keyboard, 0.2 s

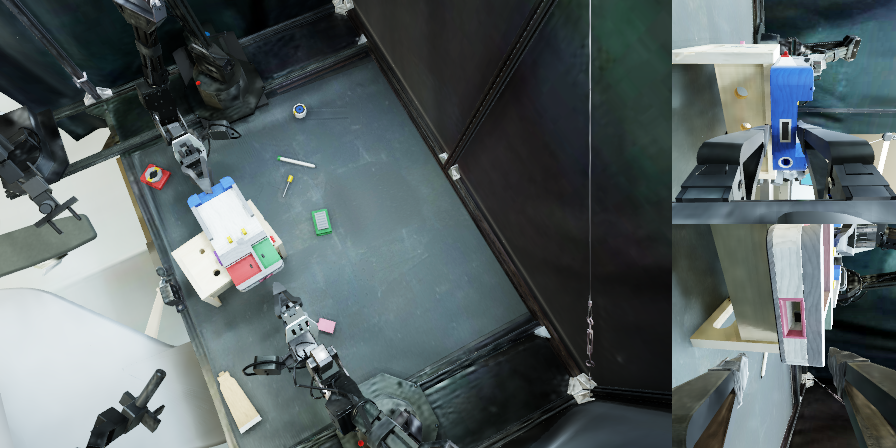R -113 890 133, -55 27 79, -8 -96 27, 47. L -278 895 355, 56 2 -83, 3 -100 -1, 22. Camera 1037, 0 95 30, 100 0 0

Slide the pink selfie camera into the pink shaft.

R> d10 f3 s6 k6 e1 l1 x1 L> x22
